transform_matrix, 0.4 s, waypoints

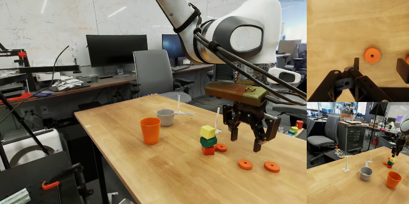R 616 -129 78, -1 -2 -100, 7 100 -2, 64. Camera 198 -342 337, 50 81 -30, 84 -54 -5
matrix: -0.998 0.066 -0.014 0.616 0.066 0.998 -0.020 -0.129 0.012 -0.021 -1.000 0.078; gripper: 0.064

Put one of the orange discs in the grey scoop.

matrix: -0.999 0.047 -0.002 0.627 0.047 0.999 -0.002 -0.133 0.002 -0.002 -1.000 0.014
